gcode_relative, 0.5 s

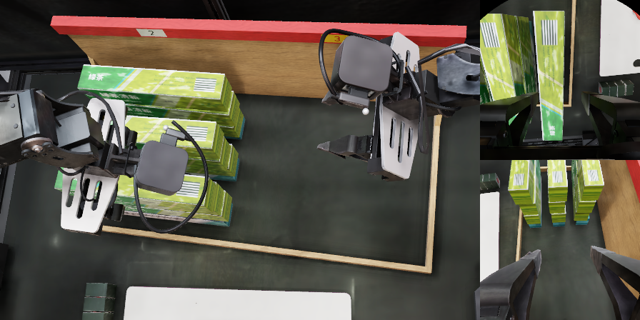R 212 -179 250, 7 78 -62, 100 -9 0, 53. L 142 78 231, 0 0 -100, -100 10 0, 52. Camera -17 -214 850, 29 22 -93, 6 -98 -21

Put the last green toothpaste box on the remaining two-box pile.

T1 G91 G1 X0.0 Y0.0 Z0.0 A0.0 B0.0 C0.0 S52.9
T2 G91 G1 X-26.7 Y33.2 Z12.9 A0.2 B0.1 C0.0 S52.6
